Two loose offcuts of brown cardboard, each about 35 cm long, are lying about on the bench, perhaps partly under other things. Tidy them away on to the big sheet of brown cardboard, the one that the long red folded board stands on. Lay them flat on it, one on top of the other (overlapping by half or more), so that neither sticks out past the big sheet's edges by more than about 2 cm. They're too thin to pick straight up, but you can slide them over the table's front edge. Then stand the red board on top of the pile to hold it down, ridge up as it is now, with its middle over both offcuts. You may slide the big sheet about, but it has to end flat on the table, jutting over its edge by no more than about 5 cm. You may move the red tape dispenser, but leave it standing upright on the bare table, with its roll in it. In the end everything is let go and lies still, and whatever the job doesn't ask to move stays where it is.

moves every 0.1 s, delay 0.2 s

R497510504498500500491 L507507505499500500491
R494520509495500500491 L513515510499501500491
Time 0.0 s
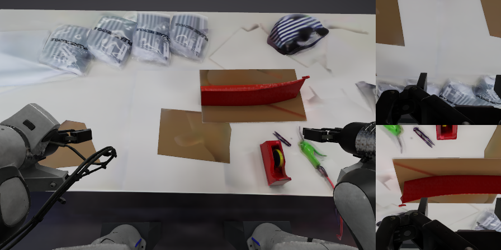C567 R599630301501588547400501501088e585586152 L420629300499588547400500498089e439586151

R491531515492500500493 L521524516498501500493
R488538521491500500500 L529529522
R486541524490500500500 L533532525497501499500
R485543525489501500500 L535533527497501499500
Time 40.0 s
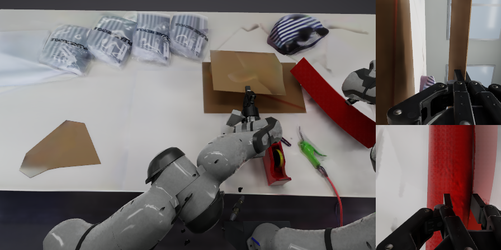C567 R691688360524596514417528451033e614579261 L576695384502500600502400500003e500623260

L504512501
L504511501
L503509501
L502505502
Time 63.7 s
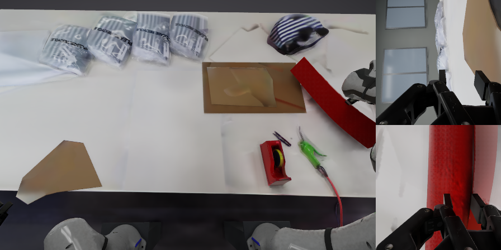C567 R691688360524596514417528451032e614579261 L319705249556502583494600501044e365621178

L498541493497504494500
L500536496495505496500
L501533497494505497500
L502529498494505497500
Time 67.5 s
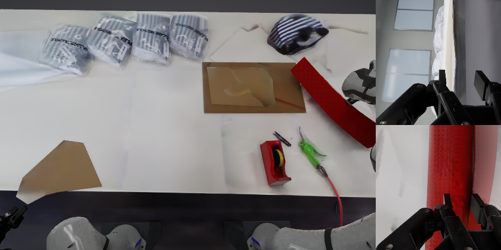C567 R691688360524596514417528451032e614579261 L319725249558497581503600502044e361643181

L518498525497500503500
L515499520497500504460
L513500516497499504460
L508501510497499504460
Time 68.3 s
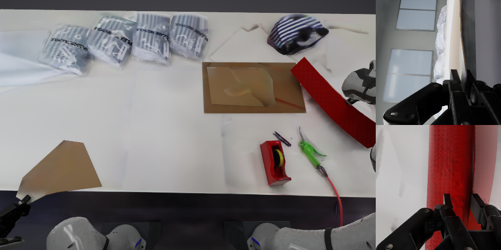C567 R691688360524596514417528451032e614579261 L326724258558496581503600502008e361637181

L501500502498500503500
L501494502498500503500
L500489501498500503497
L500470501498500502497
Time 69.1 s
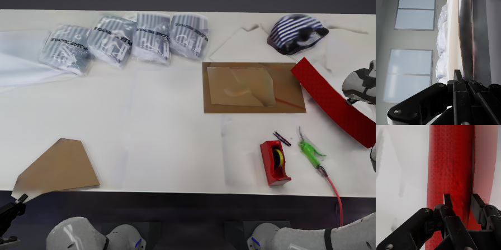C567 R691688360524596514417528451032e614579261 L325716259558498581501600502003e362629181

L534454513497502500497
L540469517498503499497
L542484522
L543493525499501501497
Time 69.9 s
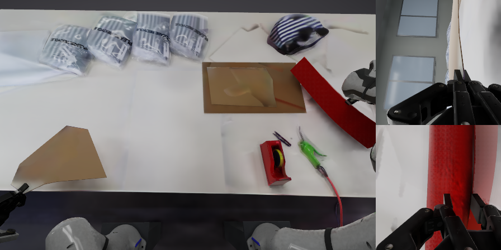C567 R691688360524596514417528451032e614579261 L344697270562497578503600502003e368605184

L540498527498502503497
L541498527498503504497
L540498527498503504497
L539499527498503504497
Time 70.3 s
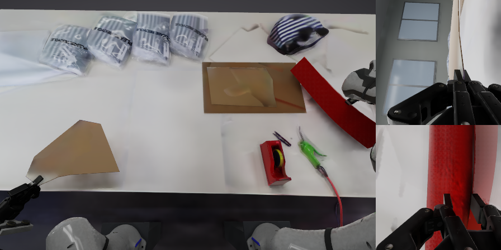C567 R691688360524596514417528451032e614579261 L356697278564496577503600502003e369601187

L539499527498503504497
L538499526498503504497
L539499526498503503497
L539499526498503503497
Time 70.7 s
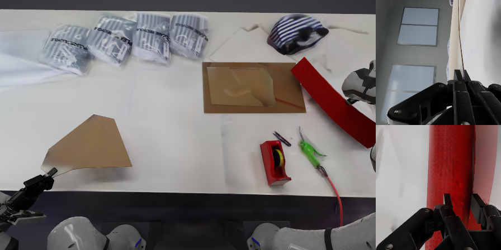C567 R691688360524596514417528451032e614579261 L367697284566497575503600502003e370598191

L538499526498502504497
L538499527499502504497
L539499527499503504497
L538499526499503504497
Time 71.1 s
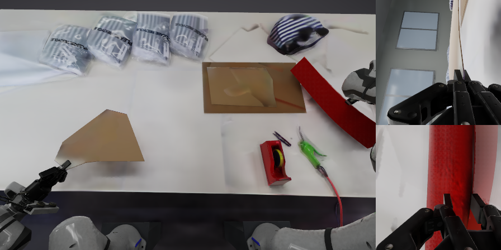C567 R691688360524596514417528451032e614579261 L380697292568497573504600501003e370595195

L538500527499503504497
L538500527499503504497
L537500527499504504497
L537500527499504504497
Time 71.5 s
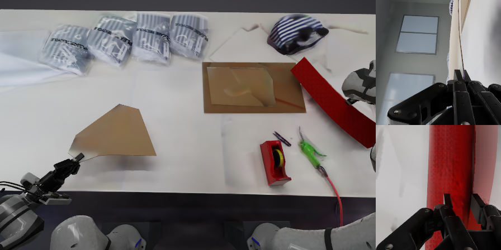C567 R691688360524596514417528451032e614579261 L392696300570497571504600501003e370594200

L537500528499504504497
L537500527499503504497
L538500528499503504497
L538500528500503504497
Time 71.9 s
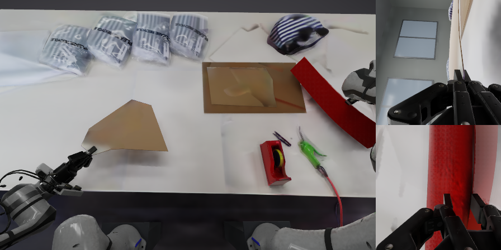C567 R691688360524596514417528451032e614579261 L404696307573497569503600500003e370593206

L537500528500503504497
L537500529500503503497
L537500530501503503497
L537501530501503502497
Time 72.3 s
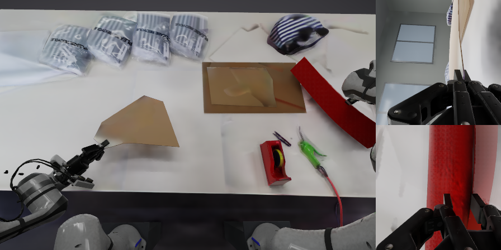C567 R691688360524596514417528451032e614579261 L418696315575499566502600499003e370593213

L538501532501503502497
L538501533502503501497
L538501533502503501497
L538501534502503501497
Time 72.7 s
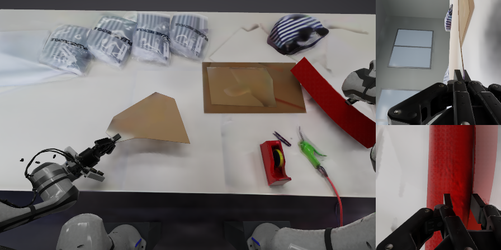C567 R691688360524596514417528451032e614579261 L429696321577500564501600498003e370593219

L537501536502502501497
L535500537502502501497
L536500538502502501497
L537500538502502501497
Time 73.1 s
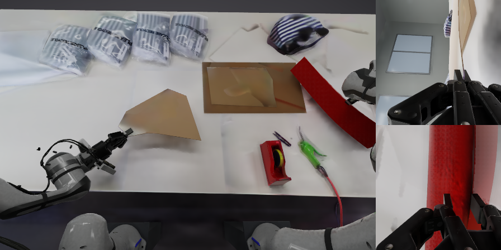C567 R691688360524596514417528451032e614579261 L441696328579501561501600498003e369596227

L536500538502502501497
L537500538503502500497
L537500539503502500497
L537501539502502500497
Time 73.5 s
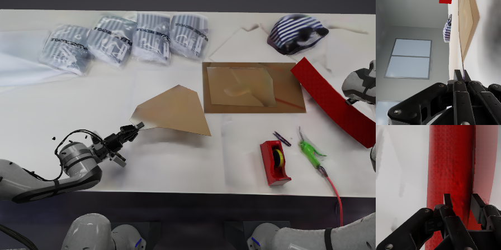C567 R691688360524596514417528451032e614579261 L453696335581501559500600498003e370599236

L538501540
L539501540502502500497
L538500540
L539500540502502500497
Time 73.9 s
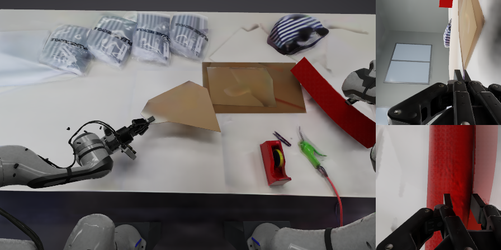C567 R691688360524596514417528451032e614579261 L465696343583501556500600498003e371603246

L539501541
L539501540502501501497
L539501540502501501497
L540501540502502500497
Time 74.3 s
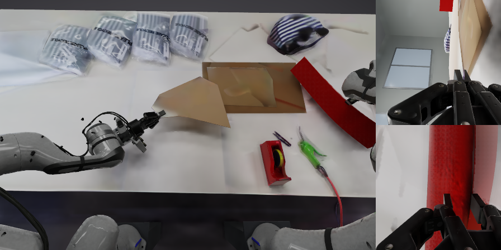C567 R691688360524596514417528451032e614579261 L478696351585501553500600498003e376608257

L539501540
L540501541501501500497
L540502541501501500497
L540501541
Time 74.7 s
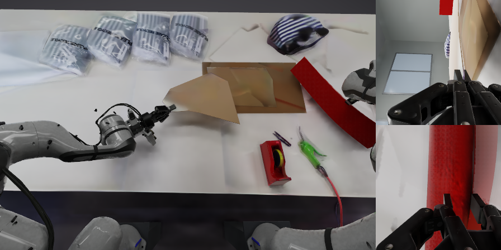C567 R691688360524596514417528451032e614579261 L489696358587500550500600499003e381611265

L540501541500501500497
L541502541500501500497
L540502540499501499497
L541502541499501499497
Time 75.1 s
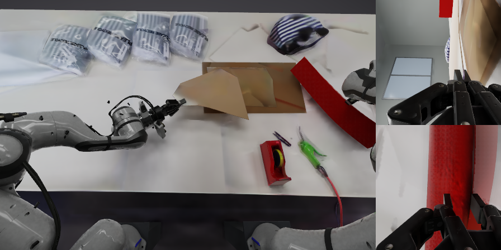C567 R691688360524596514417528451032e614579261 L503696367588500547499600501003e389615274

L541503541499501499497
L540504541
L540505541499501500497
L540506541498501500497
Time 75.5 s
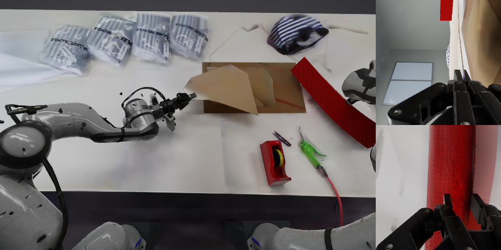C567 R691688360524596514417528451032e614579261 L515695375590500544500600501003e398619281

L539507540498501500497
L539508540499502500497
L540509540
L539509539499502501497
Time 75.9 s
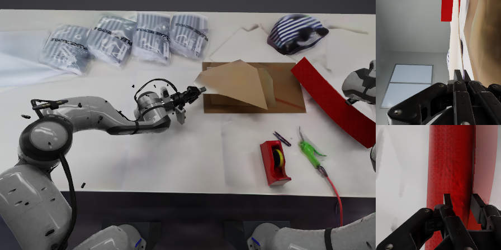C567 R691688360524596514417528451032e614579261 L527694383591500542500600500003e409623287

L527510531
L524509529499501501497
L520509527
L518508526500501500497
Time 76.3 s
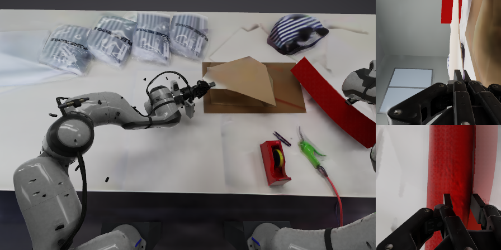C567 R691688360524596514417528451032e614579261 L537695389592500540500600500003e418626291

L518509524
L516509522
L514508519
L511507518
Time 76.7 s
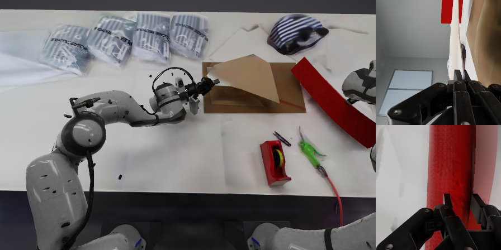C567 R691688360524596514417528451032e614579261 L543695393592499539501600500003e425629293

L508507516499501501497
L507507515
L508507514
L509507514
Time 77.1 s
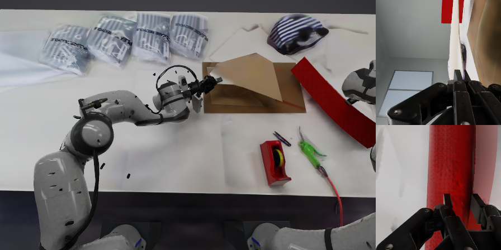C567 R691688360524596514417528451032e614579261 L545695395592499539501600500003e428631293

L507507512
L505507510
L502507509
L501507509
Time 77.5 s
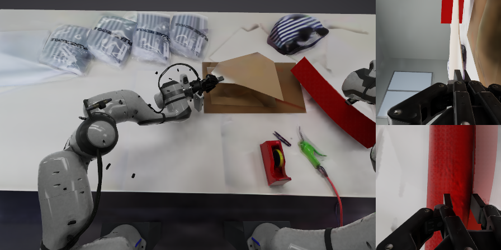C567 R691688360524596514417528451032e614579261 L548695397592499538501600500003e431632294

L500507508
L501507508
L501506507
L502504505
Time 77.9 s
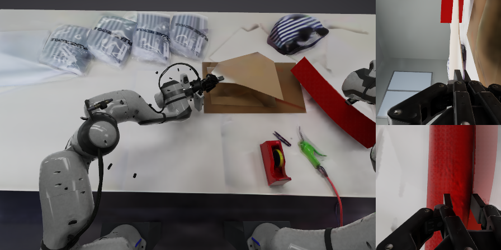C567 R691688360524596514417528451032e614579261 L547696398592500538500600500003e432633294

L501502503
hold
hold
hold
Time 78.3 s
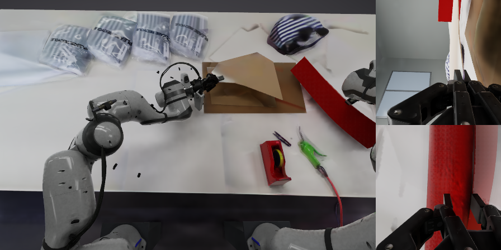C567 R691688360524596514417528451032e614579261 L548697399592501538500600499003e433634294

L499499499
L499499498
L499499498
L499499498
L499499498
L499499498
L499499498
L500507497500501505497
L501514496500501510497
L501522495500501515497
L503526495500501518497
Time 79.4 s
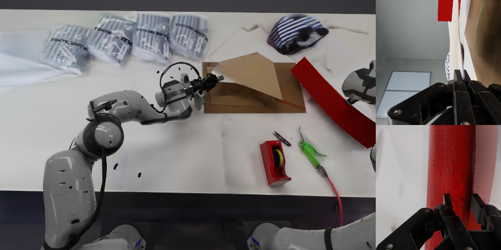C567 R691688360524596514417528451032e614579261 L548698399592501538499600500003e434634294

L504519495500501517540
L504511497499500515540
L502505499499500513539
L500502500499500512529
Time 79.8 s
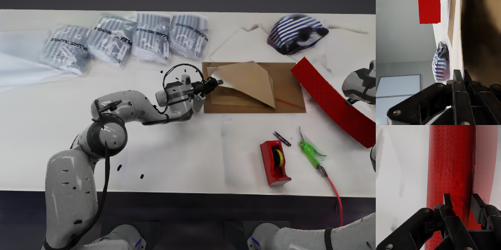C567 R691688360524596514417528451032e614579261 L548705398592514537485599500014e437632294

L499504500498500512520
L499506499496499512511
L498510499492499514500
L498513499489498515500
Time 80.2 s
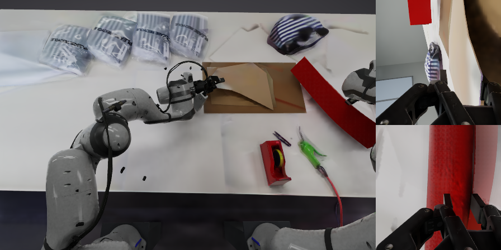C567 R691688360524596514417528451032e614579261 L548706398591521537478598500043e439630293

L498515499487498516500
L498514501486497516500
L498513502486497516500
L498513503486496516500
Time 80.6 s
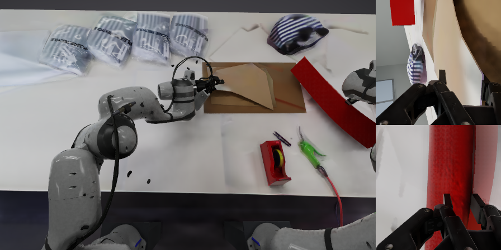C567 R691688360524596514417528451032e614579261 L548711397587537533465593487044e446625292

L497513503487496515500
L496512502488496515500
L489508497492497511500
L483503492495498506500
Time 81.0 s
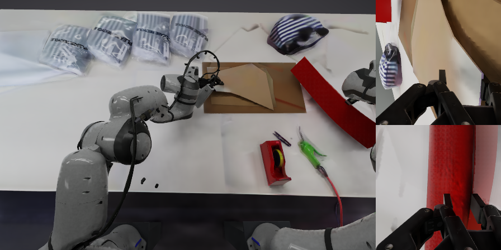C567 R691688360524596514417528451032e614579261 L547714398581552529454585475044e453622291

L478499487497499503500
L473497483
L472487480
L475476479
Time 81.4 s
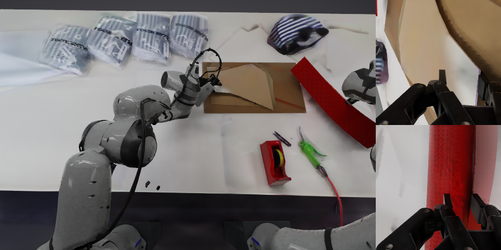C567 R691688360524596514417528451032e614579261 L543716397576559527449580469044e454619289

L479463478
L483455477
L486455476
L487458476
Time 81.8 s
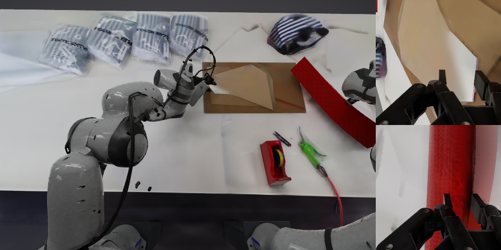C567 R691688360524596514417528451032e614579261 L536709395575560528449580468044e450610287

L491472479
L494485482
L498495485
L500499488
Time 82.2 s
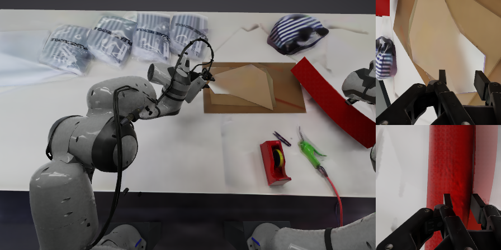C567 R691688360524596514417528451032e614579261 L532699393575560528448580469044e447602284

L501499490
L501498492
L501497494
L500496496
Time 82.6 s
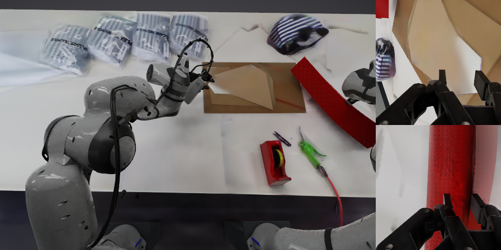C567 R691688360524596514417528451032e614579261 L532699391575560527448579468044e447600283

L500497498
hold
hold
hold
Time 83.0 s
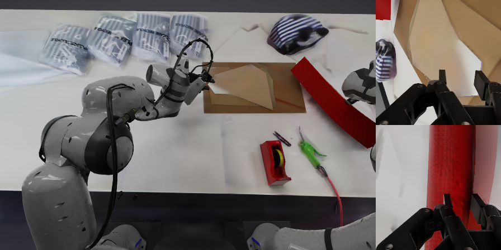C567 R691688360524596514417528451032e614579261 L532698389576560527449580468044e446599283

hold
hold
hold
hold
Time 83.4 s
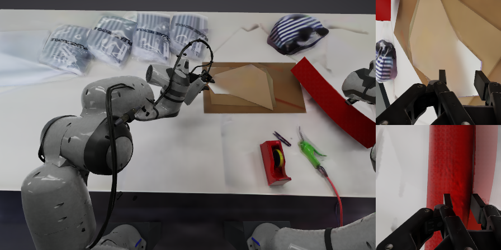C567 R691688360524596514417528451032e614579261 L532698389576560527448580468044e446598282

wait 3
R490500504500497500490 L491497497
R480500509500494500490 L482492493
R467500514500490500490 L472486488
R459500516500488500490 L464481482
R455499515500487500490 L461477476
R454499513500486500490 L460476472
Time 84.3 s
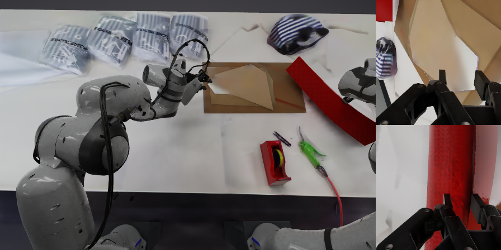C567 R684689365522596516421527445032e612579262 L526696389575559528449580468044e443595281

R454498511500486499490 L460476470
R455497510500486499490 L461477469
R455496509500486498490 L461478469499502500540
R456496509500486498490 L461479469499502500540
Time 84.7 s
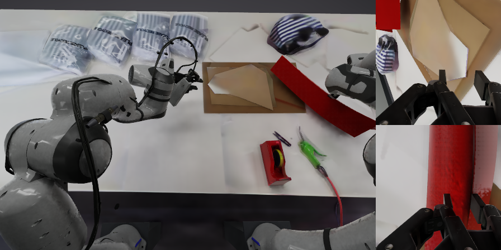C567 R670689371519597518429526435032e610579263 L514690384576559528449580469044e437587275

R456497509500486498490 L461480469499502500540
R457497509500486498490 L461480469499501500534
R457497509500485498490 L461480469500501501525
R458497509500485497490 L462480469500501501516
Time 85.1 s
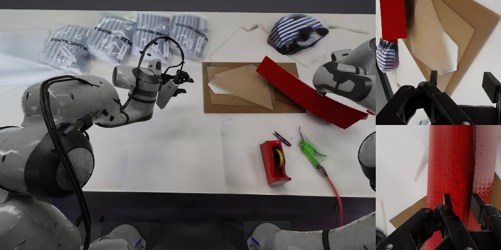C567 R656689377515597521438526426032e607578263 L502685378576559528449580469073e433580267

R458497509500485497490 L462480469499501500507
R458498509501486497490 L461481469
R458498510501486498490 L460481471
R459498510500486498490 L461481472
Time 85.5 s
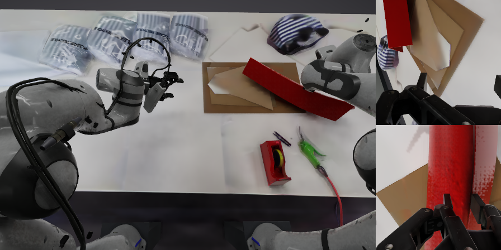C567 R642689383512597523449526418032e604578264 L490681371576559528449580469089e430573260

R459498511500486497490 L470484476
R460498512500486497490 L478487480
R460499514500486497490 L489491486
R460499516501485497490 L495493491
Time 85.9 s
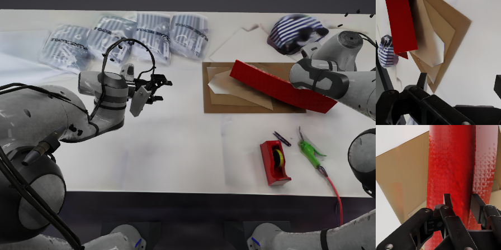C567 R629688387509597525461526412032e602578265 L480677365576559528449580468089e429569253

R461500518501485498490 L499495494
R461501520500486498490 L499496495
R462502522500486498490 L499496496
R461503522500486498490 L499496497
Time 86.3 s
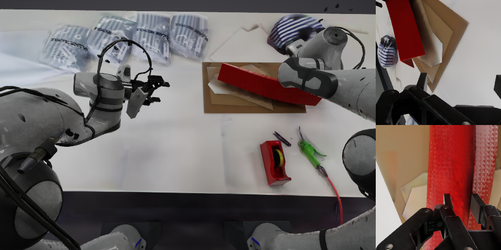C567 R615687391505596526474527407032e599579266 L479677364576559528449580468089e430568251

R461503522500486497490 L499496497
R461503521499486497490 L499497498
R461503521499486497490 L500499498
R461503522499486498490
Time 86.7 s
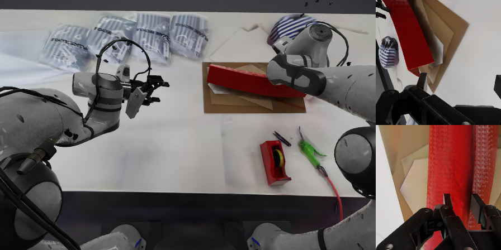C567 R602687397502596528487528405032e597581269 L479675363576559527449580469089e430568250

R464506521499487498490
R467509520499488498490
R479517515499491498490
R489523511499494498490
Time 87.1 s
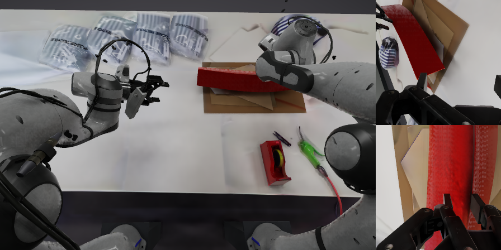C567 R590688401498596528498528404032e595583272 L479675363576559527449580469089e430567250

R498523507499496497490
R502520506500498497490
R502515506
R501512506
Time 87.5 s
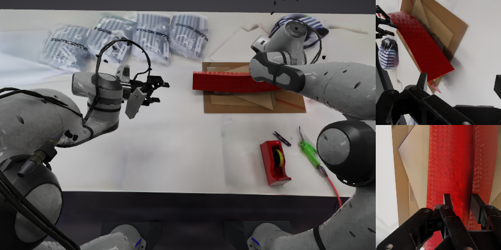C567 R586694403497597526504526404032e595587276 L479675363576559527449580469089e430567250

R502510506
R502509506
R502506506502499498540
R502503506502499498540
